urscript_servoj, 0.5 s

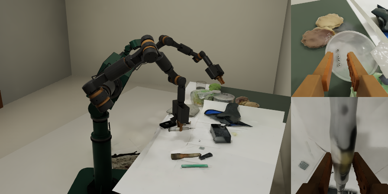R joints 62 87 117 91 143 -42 20, 530 -247 83, 0 0 -100, -39 92 0, 22. L joints -67 70 105 -62 -54 -55 -85, 861 429 157, 55 -47 -69, -65 -76 0, 16. Base. Head -14 62. Camera 483 -1759 820, -9 93 -34, 100 10 0
servoj([1.0860, 1.5235, 2.0428, 1.5926, 2.4990, -0.7324, 0.3465]) # right
rq_move(178) # right
servoj([-1.1648, 1.2213, 1.8334, -1.0890, -0.9359, -0.9518, -1.4791]) # left
rq_move(197) # left
set_base([0.000, 0.000, 0.0000])
set_head([-0.2454, 1.0817])

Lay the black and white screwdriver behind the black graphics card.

servoj([0.9035, 1.7136, 2.2166, 1.2715, 2.4285, -0.8983, 0.2958]) # right
rq_move(202) # right
rq_move(198) # left
set_base([0.000, 0.000, 0.0001])
